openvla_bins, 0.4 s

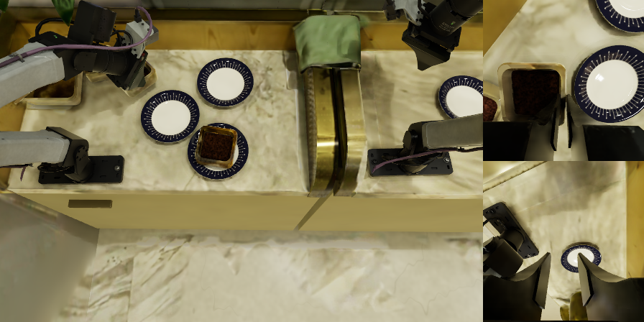R 393 -225 764, -22 27 94, 35 -88 33, 39. L -251 -202 880, 45 -10 89, 68 68 -27, 9. Camera 830, 0 -35 -94

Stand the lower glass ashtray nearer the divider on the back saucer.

128 128 128 128 128 128 117 128 128 128 129 128 128 0
